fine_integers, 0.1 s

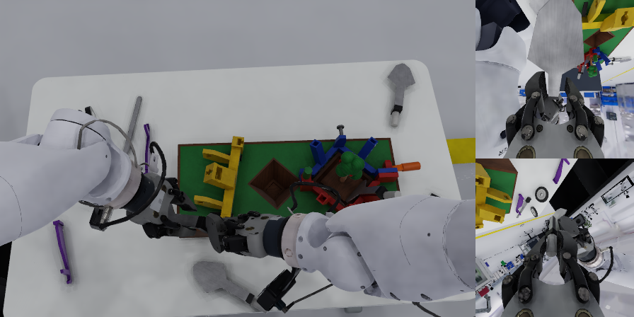R 338 93 282, 29 78 -55, -55 61 57, 17. L 359 141 261, -15 -53 -84, 96 -27 0, 33. Camera 139 72 1019, 39 -2 -92, -6 -100 0
33767,9277,28206,-5428,23238,10650,1670,35886,14135,26080,21670,16428,-6479,3276

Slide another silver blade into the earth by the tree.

33761,9280,28205,-5433,23238,10651,0,35862,14156,26086,21670,16432,-6486,3494
